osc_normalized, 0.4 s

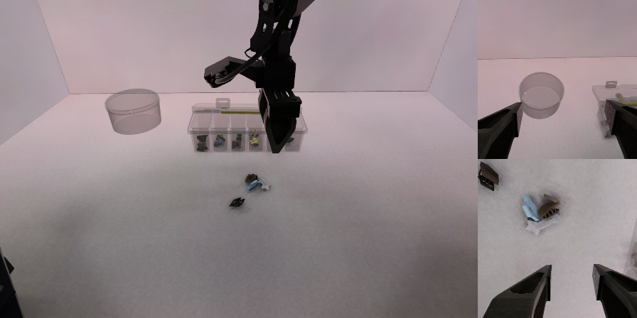R 317 -45 81, -2 -1 -100, 100 8 -2, 32. L 270 268 335, 90 -12 -42, -9 -99 10, 69. Camera -101 11 337, 81 1 -59, 1 -100 -1

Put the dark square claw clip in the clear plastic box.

[-0.234, 0.128, -0.004, 0.001, -0.005, 0.050, -0.15, 0.000, 0.000, 0.000, 0.000, 0.000, 0.000, -1.00]
